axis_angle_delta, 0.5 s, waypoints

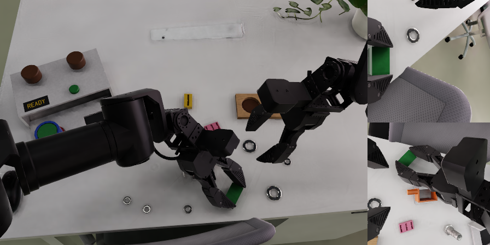R 417 -148 132, -6 38 -92, 99 15 0, 67. L 334 -97 42, -39 -56 -73, -82 58 0, 48. Camera 147 37 767, 47 -4 -88, -8 -100 0

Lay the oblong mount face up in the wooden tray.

right position: 0.0 0.0 0.0; rotation: -0.46 -0.88 0.07 0.1; gripper: 6.8
left position: 4.8 3.5 10.5; rotation: -0.43 0.65 0.63 33.5; gripper: 0.3
